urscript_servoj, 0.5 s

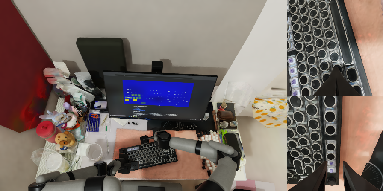R joints -58 32 -82 -111 -9 57 -56, 373 -33 74, 3 1 -100, 97 23 3, 24. L joints -36 81 -85 -128 -2 5 -12, 247 114 47, 22 -58 -79, -96 1 -27, 0. Camera 33 25 1241, 49 3 -87, 4 -100 -2
servoj([-1.0037, 0.5531, -1.4299, -1.9346, -0.1498, 0.9935, -0.9797]) # right
rq_move(188) # right
servoj([-0.6202, 1.4097, -1.4822, -2.2309, -0.0430, 0.0959, -0.2056]) # left
rq_move(255) # left

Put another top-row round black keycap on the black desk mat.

servoj([-0.9752, 0.5391, -1.4412, -1.9012, -0.1551, 0.9776, -0.9754]) # right
servoj([-0.6143, 1.4029, -1.4842, -2.2240, -0.0431, 0.1050, -0.2104]) # left
